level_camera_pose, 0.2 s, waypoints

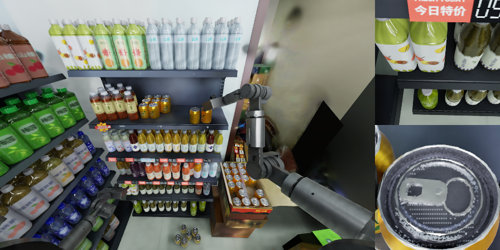R 119 346 702, -39 59 71, 88 0 48, 59. L -539 995 575, 0 68 73, 100 0 1, 96. Base. Camera 450, 0 56 83, 100 1 0
R530587426461559571588500548059 L365749394500568573600500501096 B500500500

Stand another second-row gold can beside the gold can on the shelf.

R530587426461559571588500548017
